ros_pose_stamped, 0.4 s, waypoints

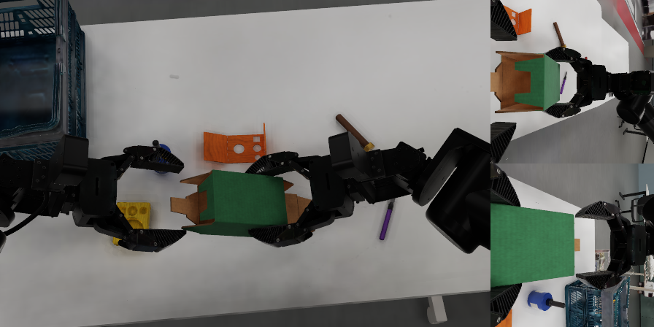R 410 -18 114, 3 91 -41, 100 -3 0, 81. L 415 78 153, -3 -90 -43, -100 3 0, 95. Camera 146 19 905, 39 -4 -92, -11 -99 0
right_pose: {position: {x: 0.4102, y: -0.0177, z: 0.1143}, orientation: {x: -0.605, y: -0.583, z: -0.388, w: 0.378}}
right_gripper: {position: 0.0811}
left_pose: {position: {x: 0.4147, y: 0.0778, z: 0.1532}, orientation: {x: 0.587, y: -0.607, z: 0.372, w: 0.386}}
left_gripper: {position: 0.0953}

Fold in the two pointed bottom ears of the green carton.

right_pose: {position: {x: 0.4101, y: -0.0176, z: 0.1143}, orientation: {x: -0.606, y: -0.583, z: -0.388, w: 0.378}}
right_gripper: {position: 0.0659}
left_pose: {position: {x: 0.4126, y: 0.0724, z: 0.1487}, orientation: {x: 0.586, y: -0.608, z: 0.370, w: 0.388}}
left_gripper: {position: 0.0763}
